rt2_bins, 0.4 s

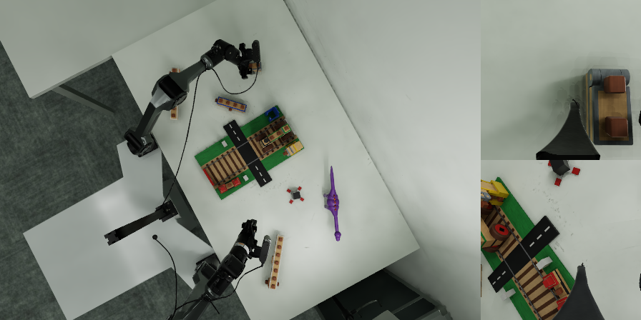R 241 -208 195, 46 18 -87, -53 -73 -43, 47. L 560 377 33, 45 -20 -87, -41 -91 0, 55. Camera 294 -5 1331, 2 4 -100, 88 -47 0

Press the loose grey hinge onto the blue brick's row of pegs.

0 128 128 128 128 128 128 132 133 126 119 128 128 128 112
